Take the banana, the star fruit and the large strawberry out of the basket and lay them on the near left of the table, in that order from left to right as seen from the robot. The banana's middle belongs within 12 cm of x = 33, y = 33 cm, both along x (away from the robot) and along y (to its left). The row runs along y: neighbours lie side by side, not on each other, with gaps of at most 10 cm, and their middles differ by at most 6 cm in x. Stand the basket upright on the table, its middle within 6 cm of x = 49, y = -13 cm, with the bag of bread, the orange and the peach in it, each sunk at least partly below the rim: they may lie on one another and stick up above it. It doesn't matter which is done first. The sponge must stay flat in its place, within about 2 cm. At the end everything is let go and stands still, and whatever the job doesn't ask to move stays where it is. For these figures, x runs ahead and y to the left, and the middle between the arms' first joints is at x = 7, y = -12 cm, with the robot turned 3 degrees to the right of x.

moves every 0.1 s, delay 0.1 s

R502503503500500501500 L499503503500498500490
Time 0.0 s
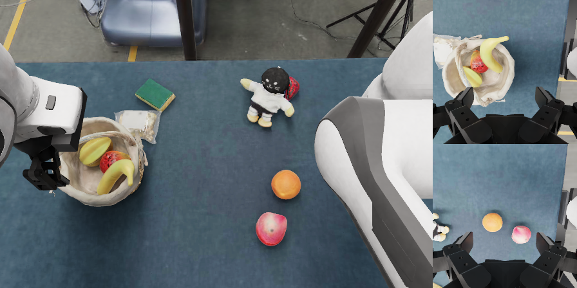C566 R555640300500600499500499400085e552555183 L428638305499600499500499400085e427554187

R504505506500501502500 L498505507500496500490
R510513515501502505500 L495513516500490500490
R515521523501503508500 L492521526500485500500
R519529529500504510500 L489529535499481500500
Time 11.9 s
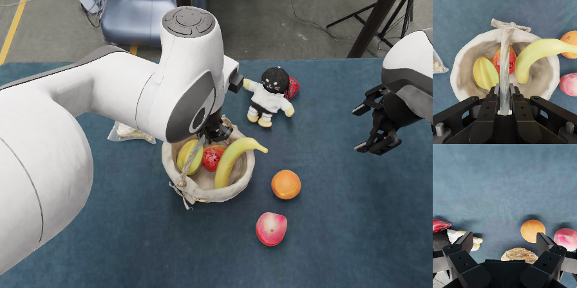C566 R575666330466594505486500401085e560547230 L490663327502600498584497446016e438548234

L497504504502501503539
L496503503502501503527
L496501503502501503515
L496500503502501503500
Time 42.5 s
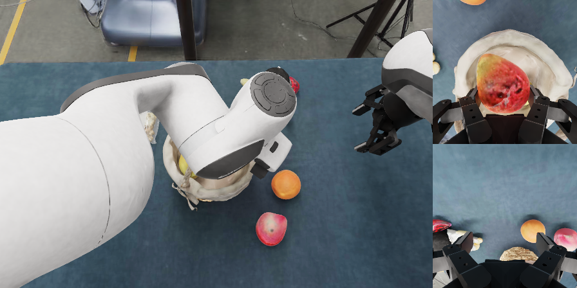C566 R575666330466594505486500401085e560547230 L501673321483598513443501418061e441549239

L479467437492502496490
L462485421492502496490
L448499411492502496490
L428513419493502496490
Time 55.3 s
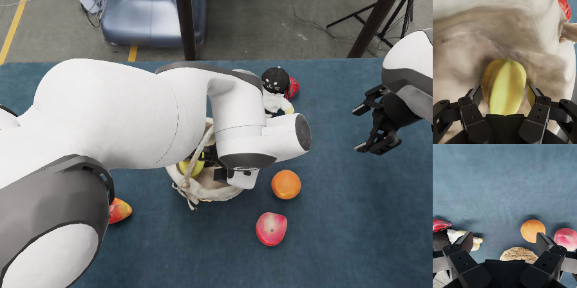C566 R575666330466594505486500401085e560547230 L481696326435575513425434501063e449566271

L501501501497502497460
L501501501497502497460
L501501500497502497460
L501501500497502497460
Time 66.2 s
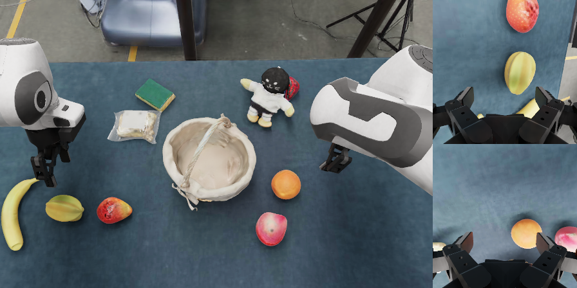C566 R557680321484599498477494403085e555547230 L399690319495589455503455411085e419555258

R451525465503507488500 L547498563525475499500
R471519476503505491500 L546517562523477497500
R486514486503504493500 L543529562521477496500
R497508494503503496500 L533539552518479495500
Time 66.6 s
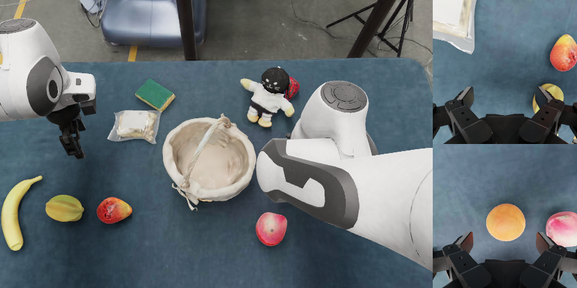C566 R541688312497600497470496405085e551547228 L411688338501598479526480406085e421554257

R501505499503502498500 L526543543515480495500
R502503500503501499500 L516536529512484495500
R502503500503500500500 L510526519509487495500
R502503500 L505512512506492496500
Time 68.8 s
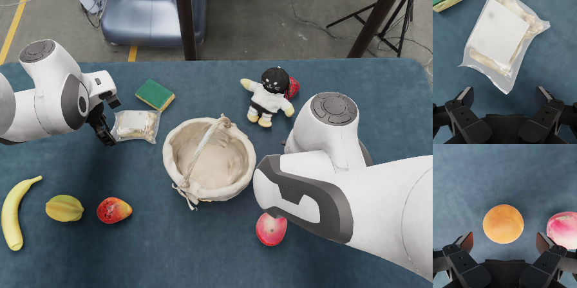C566 R541690311500600500468500405085e551547228 L420703352509600498547495412085e420561268

L500497497
L500499496
L500500495
L500501495
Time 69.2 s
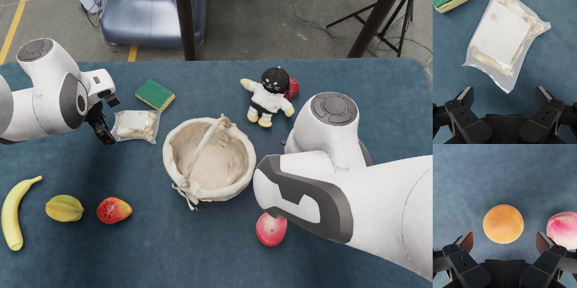C566 R541690311500600500468500405085e551547229 L419702352509600499547495412085e420560268

L500501495
R501506502 L500500495
R502512502 L501500495
R503521502 L501500495
R503527502 L501500495
R502527501 L500500495
R502525500 L500500495
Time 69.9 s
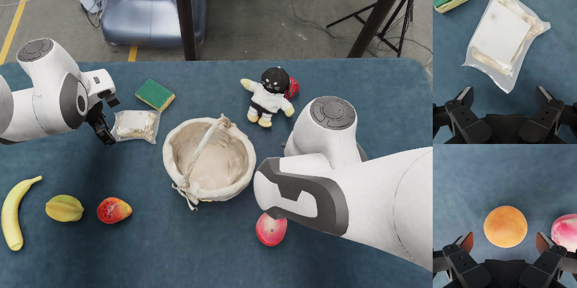C566 R541694311500600501468501405085e551547233 L419702352509600499547495412085e420560268

R501521501 L500500496
R501516502 L500500497
R501513502 L500500497
R501509502 L500500497
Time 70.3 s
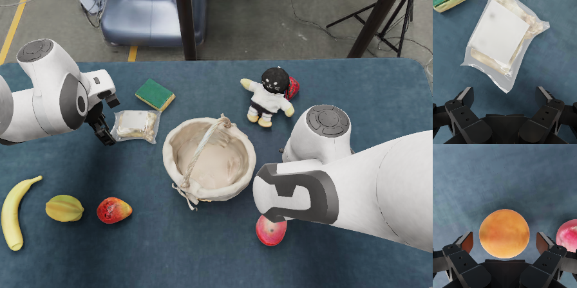C566 R541701311500600500469500405085e550549241 L419702352509600499547495412085e420560267

R501509502 L500500497
R501509502 L500500497
R501510501 L500500497
R501509501 L500500497
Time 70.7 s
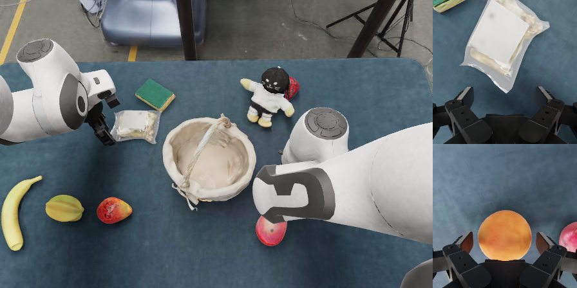C566 R541703311500600500469500405085e550550244 L419702352509600499547495412085e420560267

R501506501
R500504502
R500501502
hold
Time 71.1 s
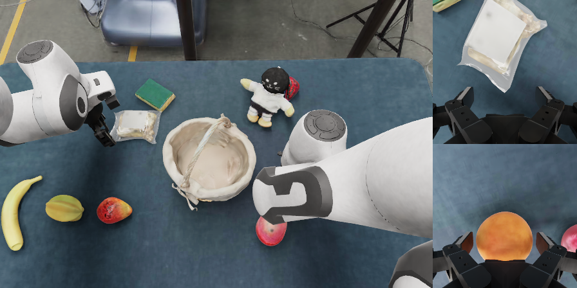C566 R541705311500600500469500405085e550550246 L420702351509600499546495412085e420560267

hold
hold
R501501501500502500460
R501501501500502500460
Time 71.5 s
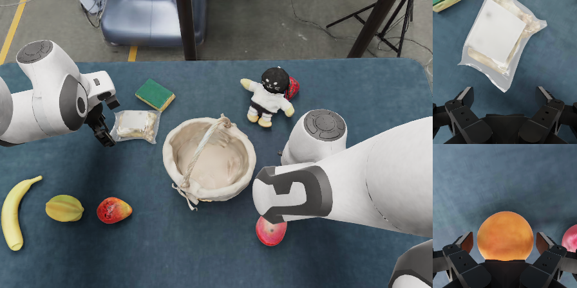C566 R541705311500600500469500405084e550550246 L420702351509600499546495412085e420560267

R500501500500502500460
R500501499500501500460
R500501499500501500460
R500501499500501500460
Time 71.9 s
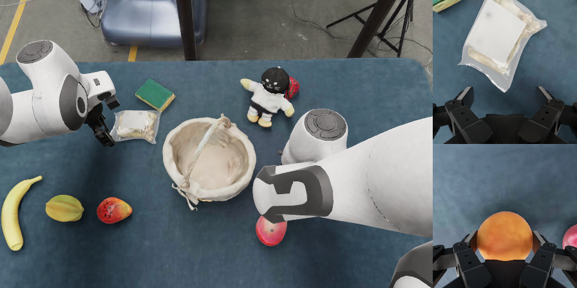C566 R542704312500600500469500405069e550550245 L420702351509600499546495412085e420560267

R500501499500501500460
hold
hold
hold
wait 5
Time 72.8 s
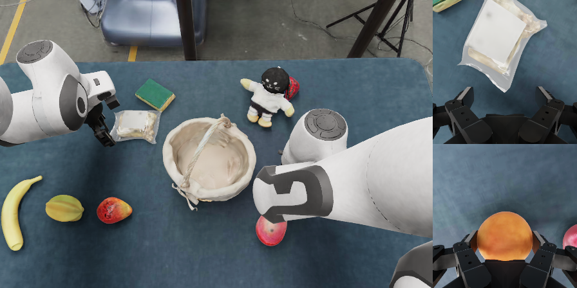C566 R542704312500600500469500405069e550550245 L420702351509600499546495412085e420560267

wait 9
R500494499
R500488499
R501476498503504504490
R502464497507507509490
R491442496511510514490
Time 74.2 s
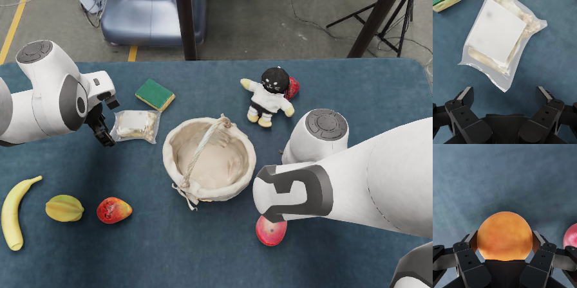C566 R542703312497600502463500407069e550549241 L419702351509600499546495412085e420560267

R479424493514509517490
R462408491514507516490
R450399489512505515490
R440399490509504514490
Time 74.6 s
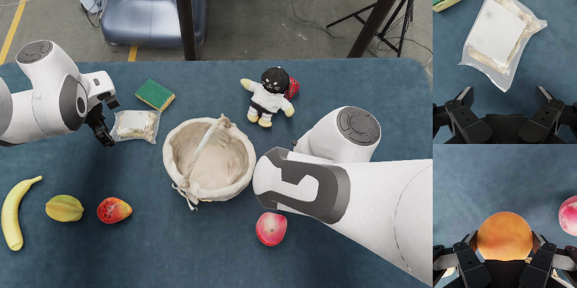C566 R538688314487598513454506411069e551547226 L419702351509600499546495412085e420560267

R434402492508504513490
R424423498507505513490
R416443506507505514490
R420485512505504513490
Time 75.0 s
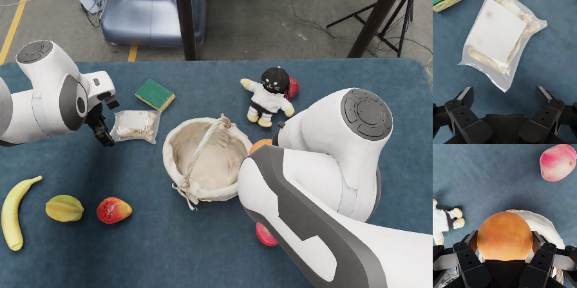C566 R521663316478595524448509415069e553548203 L419702351509600499546495412085e420560267

R428519516503503512490
R447539517503502511490
R461547516504501511490
R472543517504499510490
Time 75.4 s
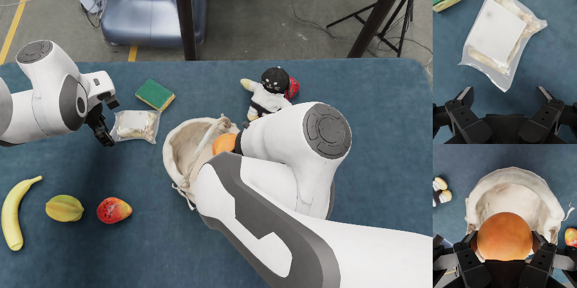C566 R502665319468589532442508419069e552547210 L419702351509600499546495412085e420560267

R476535517505499510490e472503564
R474528518505500509490e469507553
R470524519504501508490e467509546
R467524520502502507490e468511543
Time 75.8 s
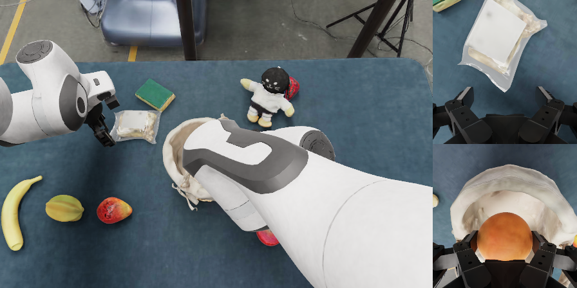C566 R500678321463586535439505421069e546547229 L419702351509600499546495412085e420560267

R467525520501504507490
R467525520499506507490
R467524519498508508490
R466521520497511510490
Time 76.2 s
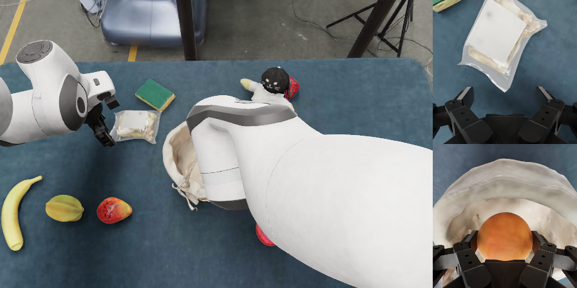C566 R497688323463586535432501426069e538550241 L419702351509600499546495412085e420560267

R466518520496514512490
R466512519495516513490
R467508518494517514490
R468503517494519515490
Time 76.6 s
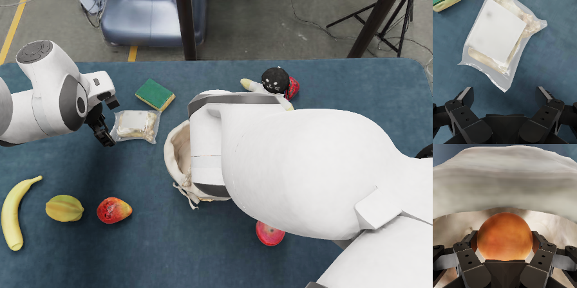C566 R493697326464587535422493438069e532555249 L419702351509600499546495412085e420560267

R468499516494520516490
R469496514493520516490
R471494513493520516490
R473493511494517514490
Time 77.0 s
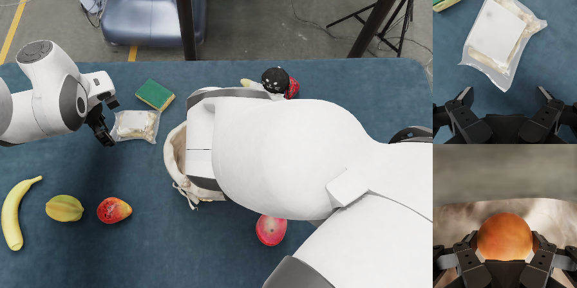C566 R490700328464586535412481457069e529557253 L419702351509600499546495412085e420560267

R476492511496513513490
R477491509498508510490
R478492508500504509490
R478491508501502507516
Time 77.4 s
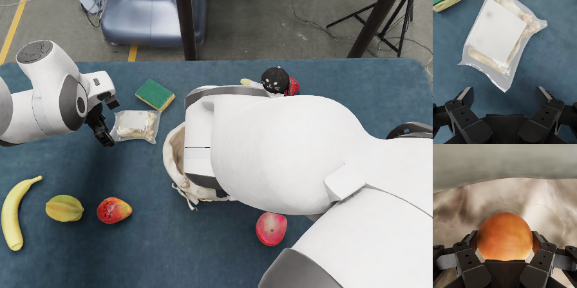C566 R489700329464586535408473470069e529558254 L419702351509600499546495412085e420560267

R478491508502501507516
R478491508502500507516
R478491508502500507510
R478489508502500507500
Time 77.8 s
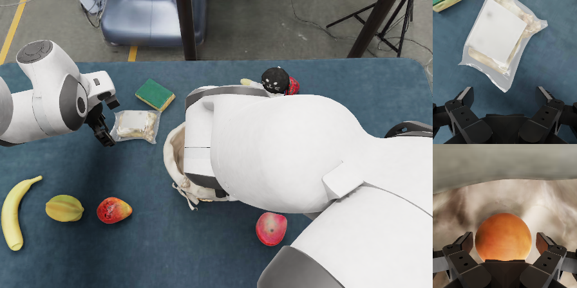C566 R489701329464586535408473472085e529558255 L419702351509600499546495412085e420560267

R478488509503500507500
R478487509503500507500
R478487509503500507500
R478487509503499507500
R478487509503499507500
R478487509503499507500
R478487509503499507500
R478487509503499507500
R480488508503499506500
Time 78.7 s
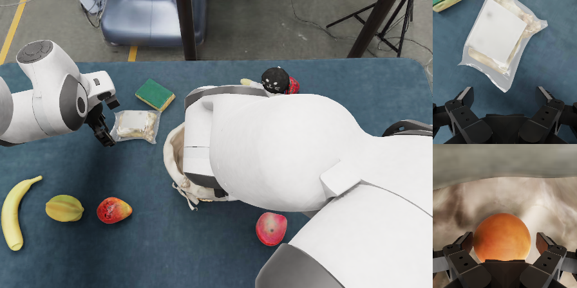C566 R488700329463586535408471472085e529558255 L419702351509600499546495412085e420560267

R486490505502499504500
R493493502
R497495501
R499496500
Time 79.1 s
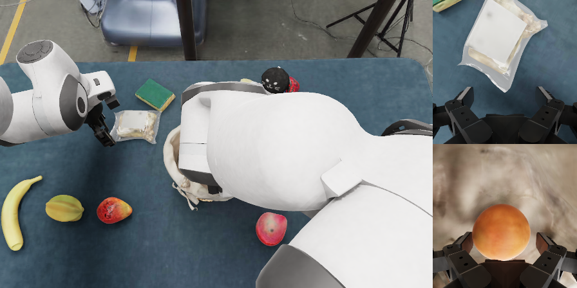C566 R484699331460584536409468472085e529558255 L419702351509600499546495412085e420560267

R499496500
R498496500
R498496499
R498496499
R498497499
R498497500
R498496500
R498497500
R498497499
R499496499503496500493
R499496498504493498493
R501495497507486496489
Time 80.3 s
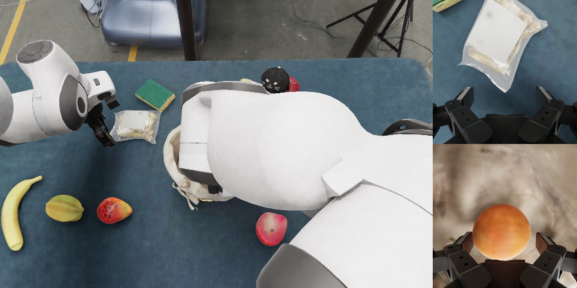C566 R484699331459584536410469471081e529558255 L419702351509600499546495412085e420560267

R503494495510481494495
R506491494512477492491
R510488491512475491495
R515482487513474490489
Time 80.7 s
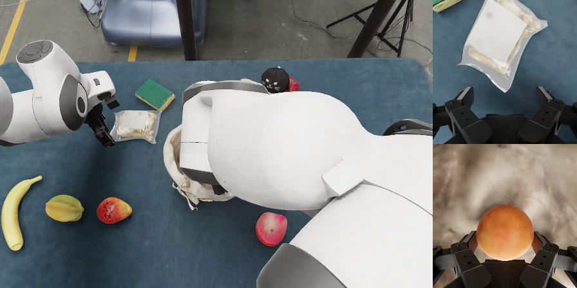C566 R484698332459584536414477455071e529558255 L419702351509600499546495412085e420560267

R519476484513473490492
R521467482512475491489
R521459480511477493489
R519453479509481494486
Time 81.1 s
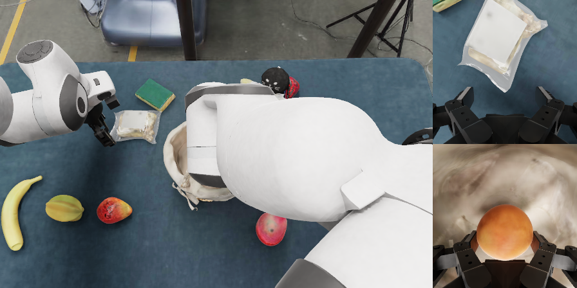C566 R489695330460584536425492435069e532555251 L419702351509600499546495412085e420560267

R519451479508484496486
R519450479505488496485
R519451478502491495490
R519453478499493493490
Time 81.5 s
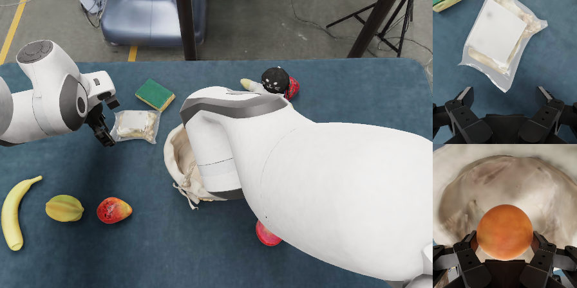C566 R493682328459585534437501423069e540550239 L419702351509600499546495412085e420560267

R519454477498495492490
R520458476497492489516
R521462474497488487516e529494436
R526474466498478484516e524497439
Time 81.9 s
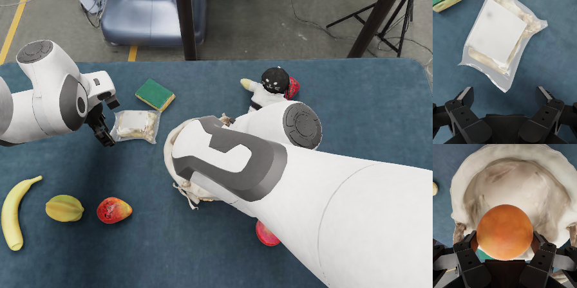C566 R496673326464588530442504419073e546547228 L419702351509600499546495412085e420560267

R532484460500469481508
R539500449501463481500
R542512441501459481500
R545522435501456482500
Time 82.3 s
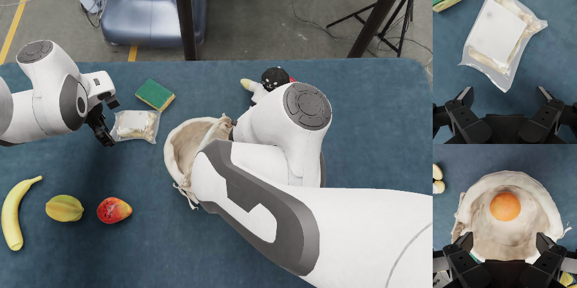C566 R503669318473594519469510406085e551546216 L419702351509600499546495412085e420560267

R547526433500454482500
R547526436499453484500
R545524439498453485500
R539521447496452487500
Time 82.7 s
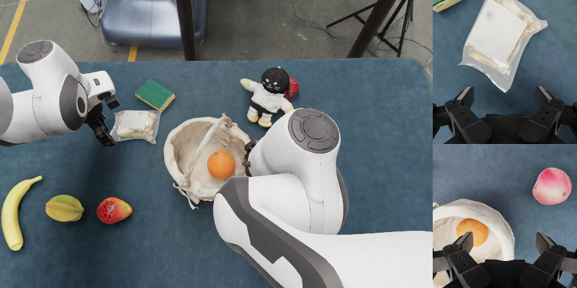C566 R515677301484598508515510402085e554547208 L419702351509600499546495412085e420560267

R534519454495452489500
R527518464494452490500
R522518471492452492500
R516519478492456493500
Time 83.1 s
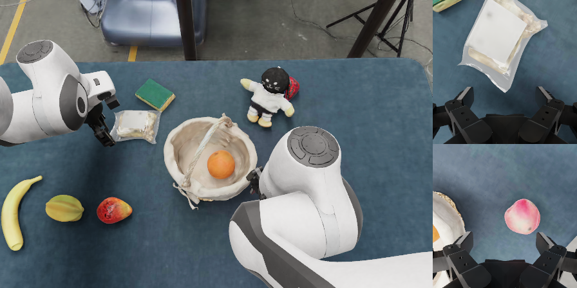C566 R524684290495600497558500419085e556547206 L419702351509600499546495412085e420560267

R510522483491460494500
R505521488492469496500
R502519491492476497500
R501513496494485498500
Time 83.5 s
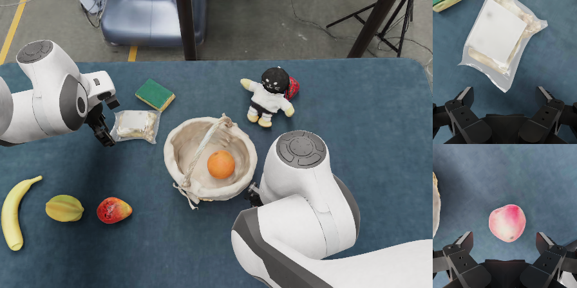C566 R528688285502599490583492444085e556547210 L419702351509600499546495412085e420560267

R501508498496490498500
R501504499498494498500
R501502498499495499500
R501501497499495499500
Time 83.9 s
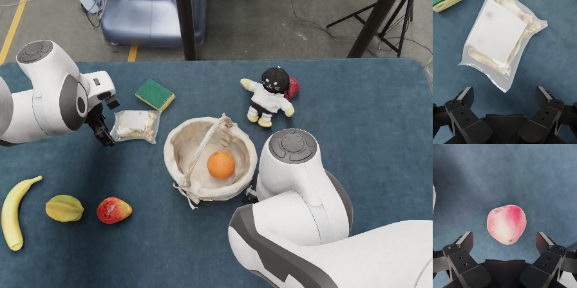C566 R527690285504599487586490450085e554546215 L419702351509600499546495412085e420560267

R501501497499496499500
R501501497499496499500
R501501497499496499500
R502501497499496499500
R502501497499496499500
R501501497499497499500
R501501497499497500500
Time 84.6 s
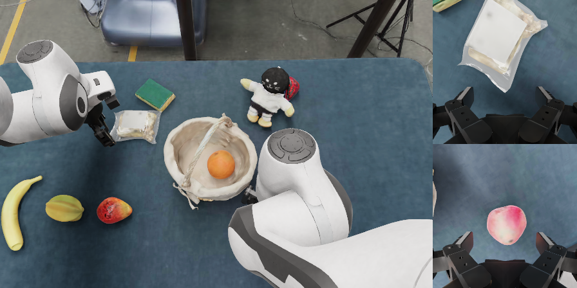C566 R527690285505599487587490451085e554546215 L419702351509600499546495412085e420560267

R501501497499497500500
R502508496499497500500
R503514496
R504523495
R504529496
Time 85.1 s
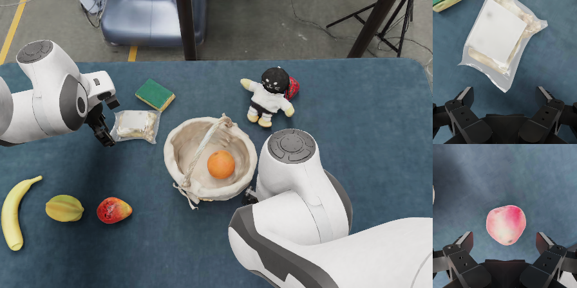C566 R528691285505599486587489452085e554546216 L419702351509600499546495412085e420560267

R504529495
R504527494
R503523495
R503519495
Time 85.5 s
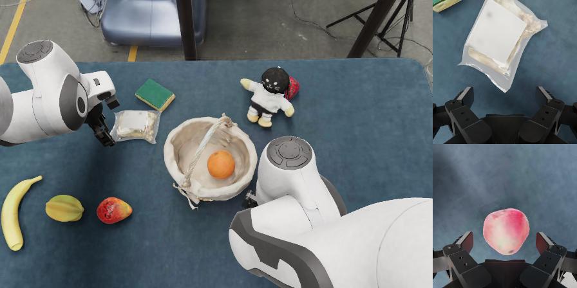C566 R528698284505599486587489452085e551546224 L419702351509600499546495412085e420560267

R502516496
R502512496
R502511496
R502511496
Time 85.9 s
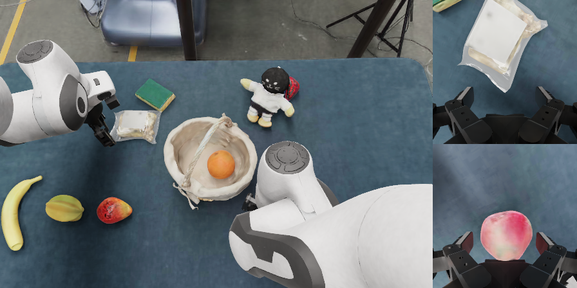C566 R529702284505599485587488452085e549547230 L419702351509600499546495412085e420560267

R502512496
R502511496
R502509496
R502506496
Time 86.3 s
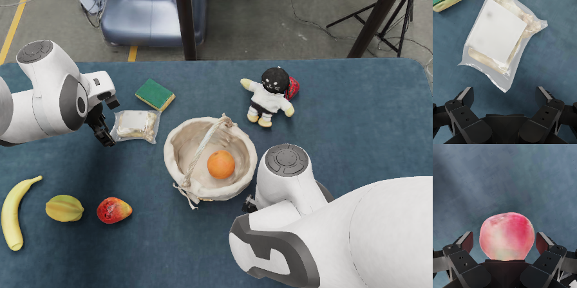C566 R529704284505599485587489452085e548547232 L419702351509600499546495412085e420560267

R502504497
R501503497
R501502498
R501502498
R501502497
R501502497
R501502497
R501502497
R501502497
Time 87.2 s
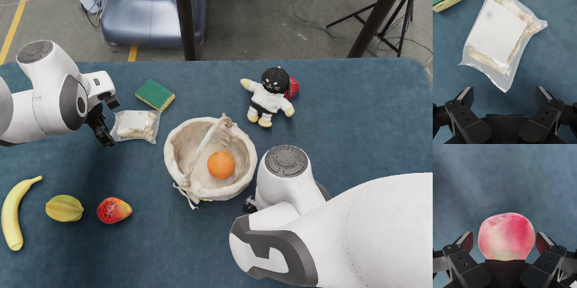C566 R529705284505599485587489453085e547547233 L419702351509600499546495412085e420560267

R502502497
R502502497
R501501498
hold
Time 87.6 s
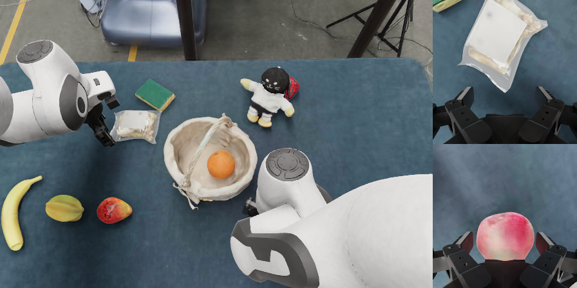C566 R529705283505599486588489454085e548547233 L419702351509600499546495412085e420560267

hold
hold
R501500500500500500460
R501500500500500500460
R501500500500500500460
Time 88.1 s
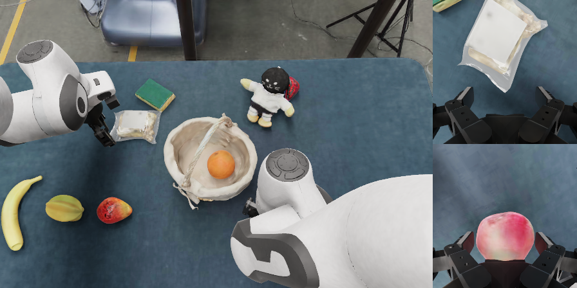C566 R529706283505599486588489454075e548547233 L419702351509600499546495412085e420560267

R500500500500500500460
R500500499500500499460
R500500499500500499460
R500500499500500500460
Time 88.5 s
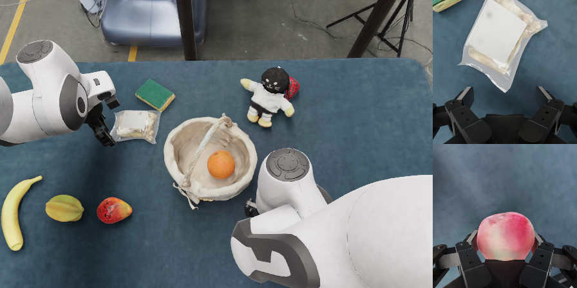C566 R529705283505599486588489454065e548547233 L419702351509600499546495412085e420560267

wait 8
R500493500
R500487501500502500490
R498473503502509502490
R497460505504516504490
R493443509507528507490
